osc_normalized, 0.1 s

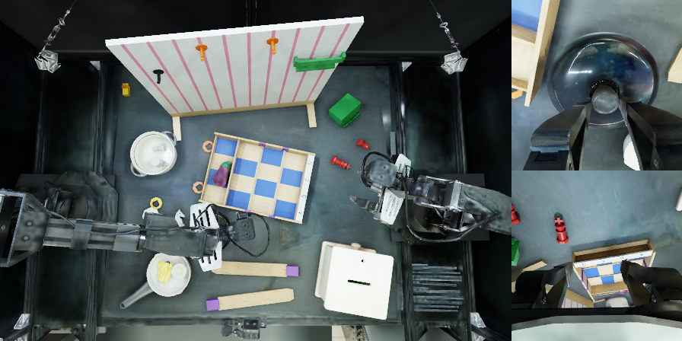R 54 -265 132, 15 54 -83, -92 37 8, 59. L -62 112 64, -1 2 -100, -98 -21 0, 24. Camera 15 -2 855, 11 -1 -99, 0 -100 1

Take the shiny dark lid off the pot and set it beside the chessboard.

[0.000, 0.000, 0.000, 0.000, 0.000, 0.000, -1.00, 0.001, 0.002, 0.002, 0.000, 0.000, 0.000, 1.00]
